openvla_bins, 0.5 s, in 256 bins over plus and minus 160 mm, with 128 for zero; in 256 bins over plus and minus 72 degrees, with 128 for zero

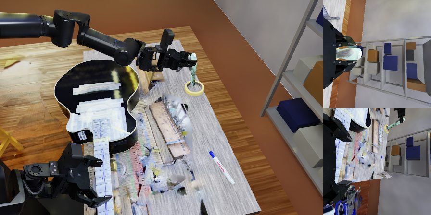R -152 215 727, 77 17 62, 36 69 -63, 107. L 134 -214 1095, 91 -7 41, 34 69 -64, 42. Camera 855, 0 -68 -74

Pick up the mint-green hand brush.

128 128 128 128 128 128 255 120 143 139 127 127 129 0
